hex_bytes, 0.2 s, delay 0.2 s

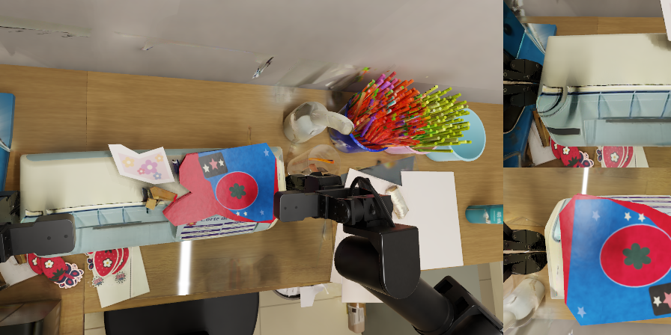R 336 724 68, -11 97 24, -9 -25 97, 0. L -193 724 23, 3 95 31, 8 31 -95, 0. Camera 842, 32 94 13, 95 -32 0

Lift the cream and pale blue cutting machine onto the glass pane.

81A81E7D27FC811806FF37F87F07E38127FA803FFF
